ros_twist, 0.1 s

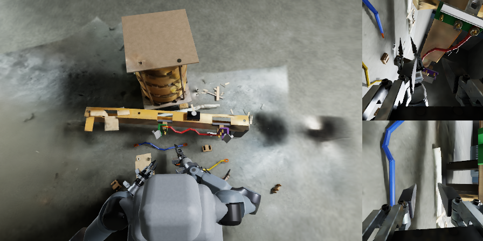R 386 0 136, 76 42 -50, 51 11 85, 35. L 258 137 217, 79 -61 -9, 29 23 93, 39. Camera 57 -22 1546, 36 -2 -93, -2 -100 1

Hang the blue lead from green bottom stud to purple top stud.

right_twist: {linear: {x: -0.042, y: 0.098, z: -0.151}, angular: {x: -0.58, y: 0.42, z: 0.67}}
right_gripper: {position: 0.035}
left_twist: {linear: {x: -0.119, y: 0.036, z: -0.090}, angular: {x: -0.24, y: 0.16, z: -0.29}}
left_gripper: {position: 0.040}
